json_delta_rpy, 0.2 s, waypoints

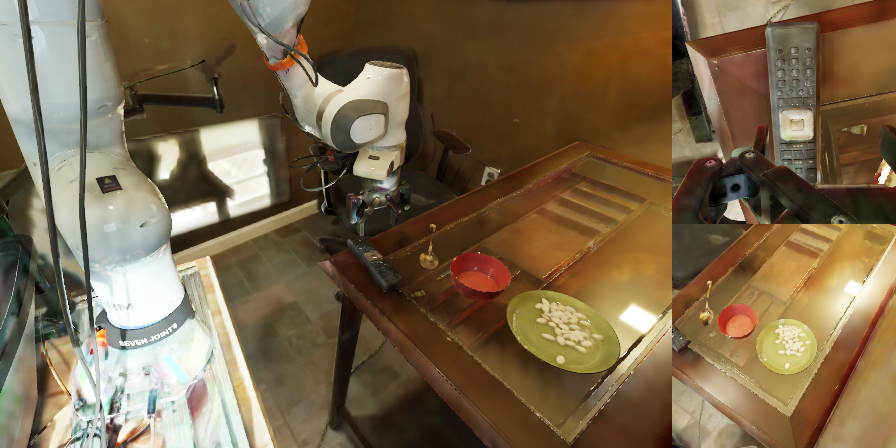R 455 58 90, -1 1 -100, 100 -8 -1, 76. Camera 100 -485 577, 34 73 -59, 89 -45 -3

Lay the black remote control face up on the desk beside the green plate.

{"arm": {"position": {"x": -9.8, "y": 2.7, "z": 5.9}, "rotation": {"roll": -0.2, "pitch": -0.4, "yaw": 2.9}, "grip": 0.92}}
